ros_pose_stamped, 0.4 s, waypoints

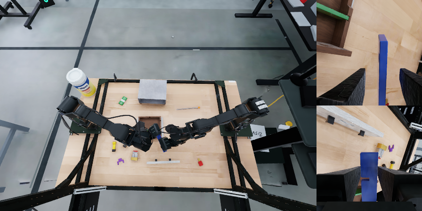R -148 -18 140, -28 64 -72, -30 65 70, 27. L -85 30 144, 29 -65 -70, 29 -64 71, 29. Camera -243 14 920, 40 1 -92, 2 -100 0
right_pose: {position: {x: -0.1485, y: -0.0180, z: 0.1395}, orientation: {x: 0.194, y: -0.906, z: -0.369, w: 0.074}}
right_gripper: {position: 0.0274}
left_pose: {position: {x: -0.0851, y: 0.0303, z: 0.1445}, orientation: {x: 0.902, y: 0.194, z: 0.079, w: 0.379}}
left_gripper: {position: 0.0290}

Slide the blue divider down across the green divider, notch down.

right_pose: {position: {x: -0.1485, y: -0.0180, z: 0.1396}, orientation: {x: 0.194, y: -0.906, z: -0.368, w: 0.074}}
right_gripper: {position: 0.0000}
left_pose: {position: {x: -0.0828, y: 0.0223, z: 0.1356}, orientation: {x: 0.902, y: 0.193, z: 0.078, w: 0.379}}
left_gripper: {position: 0.0283}
